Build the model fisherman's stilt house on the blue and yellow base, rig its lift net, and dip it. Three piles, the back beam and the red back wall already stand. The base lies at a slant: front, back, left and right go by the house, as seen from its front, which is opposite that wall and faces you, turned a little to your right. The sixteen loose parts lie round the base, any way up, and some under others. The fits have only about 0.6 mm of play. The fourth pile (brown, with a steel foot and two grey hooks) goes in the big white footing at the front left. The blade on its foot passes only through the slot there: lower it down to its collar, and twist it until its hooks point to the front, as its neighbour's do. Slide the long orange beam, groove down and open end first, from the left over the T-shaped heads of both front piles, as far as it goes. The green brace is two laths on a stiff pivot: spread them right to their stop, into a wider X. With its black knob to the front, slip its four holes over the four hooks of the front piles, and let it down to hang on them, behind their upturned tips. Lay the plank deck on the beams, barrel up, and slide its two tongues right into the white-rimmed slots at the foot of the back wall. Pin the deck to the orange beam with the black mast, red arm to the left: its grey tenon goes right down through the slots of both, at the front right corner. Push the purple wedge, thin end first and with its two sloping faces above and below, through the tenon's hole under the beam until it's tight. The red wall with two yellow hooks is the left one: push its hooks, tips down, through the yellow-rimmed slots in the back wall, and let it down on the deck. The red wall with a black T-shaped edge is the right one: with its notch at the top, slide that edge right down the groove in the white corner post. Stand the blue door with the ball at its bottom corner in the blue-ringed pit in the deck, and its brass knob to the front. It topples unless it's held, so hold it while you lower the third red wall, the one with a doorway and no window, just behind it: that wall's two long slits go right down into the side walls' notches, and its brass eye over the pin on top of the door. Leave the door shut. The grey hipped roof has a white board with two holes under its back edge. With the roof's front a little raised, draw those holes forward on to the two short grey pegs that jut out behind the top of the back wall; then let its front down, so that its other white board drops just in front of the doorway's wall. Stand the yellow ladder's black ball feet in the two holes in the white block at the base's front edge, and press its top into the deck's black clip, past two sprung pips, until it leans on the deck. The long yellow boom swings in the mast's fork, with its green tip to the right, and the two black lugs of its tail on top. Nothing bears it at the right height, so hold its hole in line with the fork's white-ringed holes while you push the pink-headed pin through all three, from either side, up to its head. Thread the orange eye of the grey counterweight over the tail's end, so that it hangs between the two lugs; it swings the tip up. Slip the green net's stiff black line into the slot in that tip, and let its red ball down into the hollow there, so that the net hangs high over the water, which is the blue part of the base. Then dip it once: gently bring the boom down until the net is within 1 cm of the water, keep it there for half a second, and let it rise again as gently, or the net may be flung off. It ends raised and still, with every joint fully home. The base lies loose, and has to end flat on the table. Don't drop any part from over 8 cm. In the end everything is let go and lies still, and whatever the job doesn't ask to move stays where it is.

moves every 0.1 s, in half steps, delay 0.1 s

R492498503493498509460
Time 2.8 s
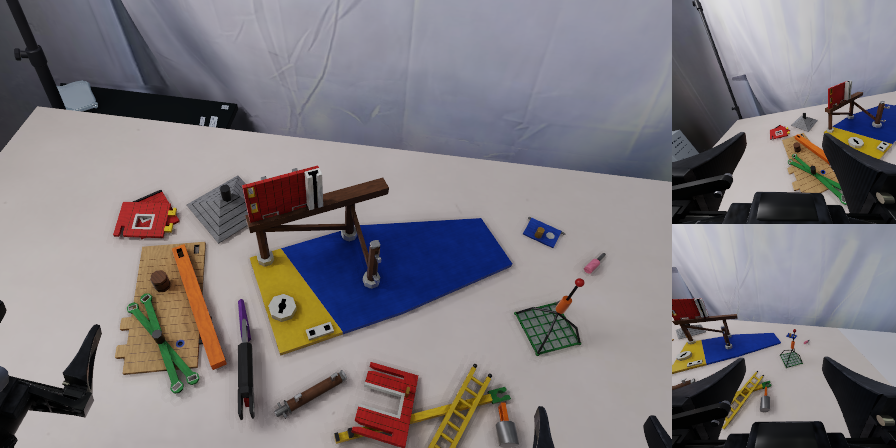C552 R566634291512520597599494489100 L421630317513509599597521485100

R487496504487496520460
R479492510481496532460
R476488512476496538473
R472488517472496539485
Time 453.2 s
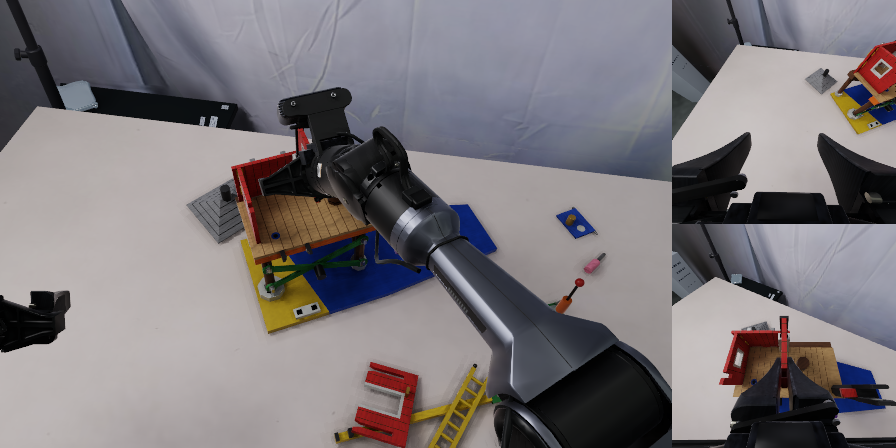C552 R492627371474568569594501535006 L411632324498570571600501501087

R499498496
R501496496495500497496
R502496498
R502496498
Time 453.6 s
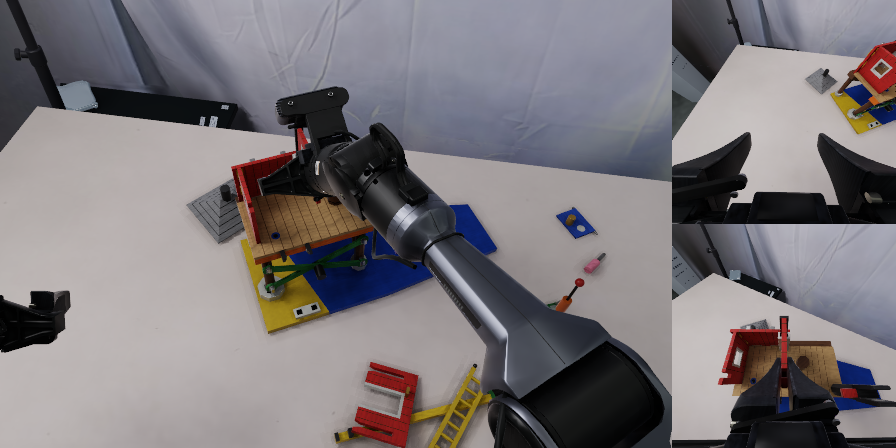C552 R492627371475570567594500535006 L411632324498570571600501501087

R500498498495500497496
R500498498
hold
hold
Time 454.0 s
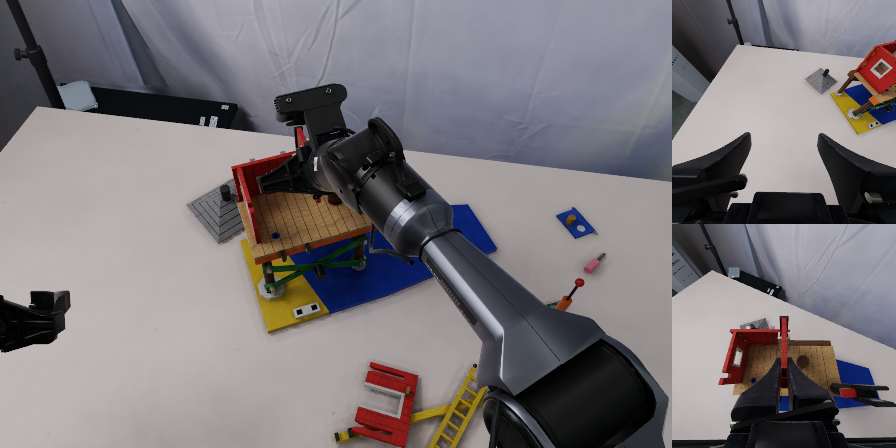C552 R492627371476571566594500535006 L411632324498570571600501501087

hold
hold
hold
hold
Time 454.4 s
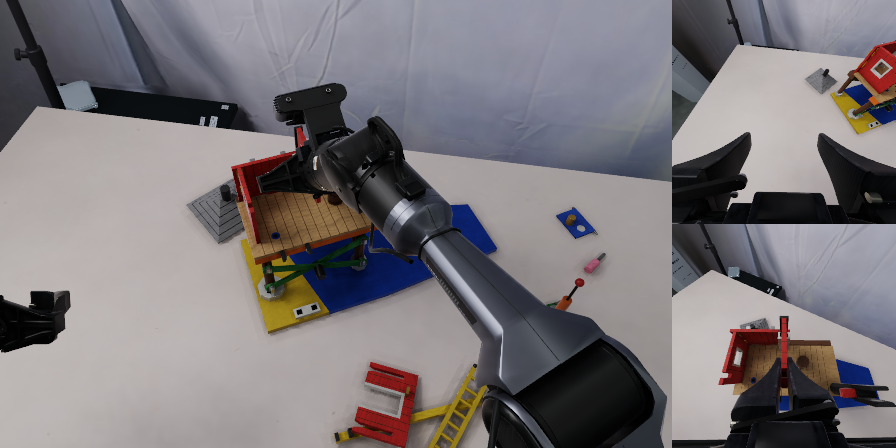C552 R492627371476571566594500535006 L411632324498570571600501501087

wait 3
R502506498
R504512497502500500496
R504518497
R502522498
R502524498
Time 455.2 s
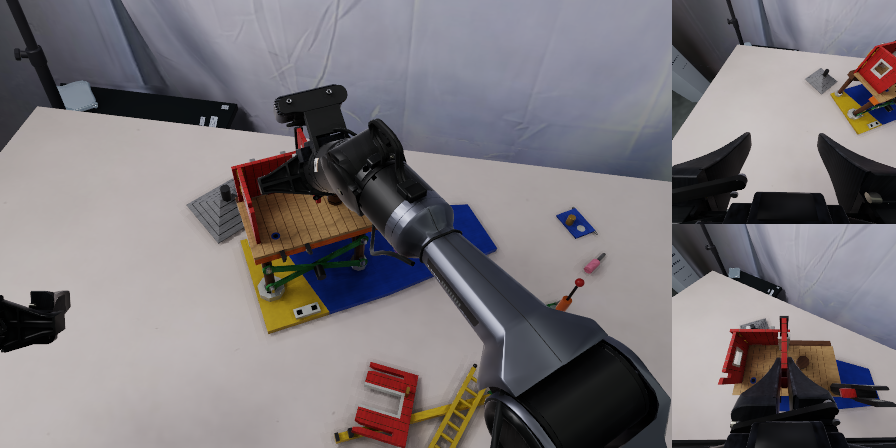C552 R492627371476570567594500535006 L411632324498570571600501501087

R502528498
R502534498
R502534498
R502530498
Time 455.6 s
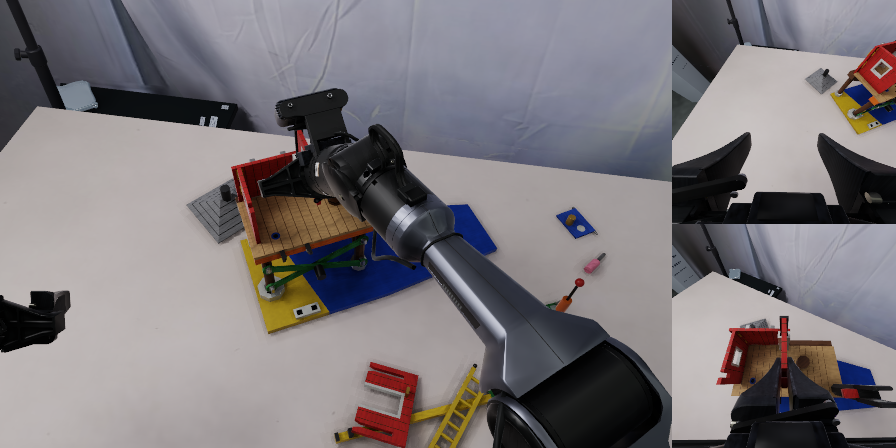C552 R492628371475570567594500535006 L411632324498570571600501501087

R502526498
R502524498
R502522498
R502520498
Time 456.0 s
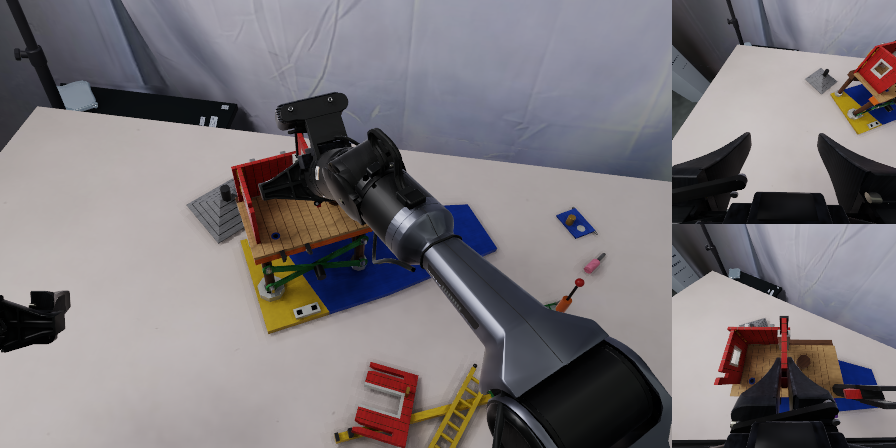C552 R492629371475570567594500535006 L411632324498570571600501501087

R502516498
R502512498
R502512498
R502510498
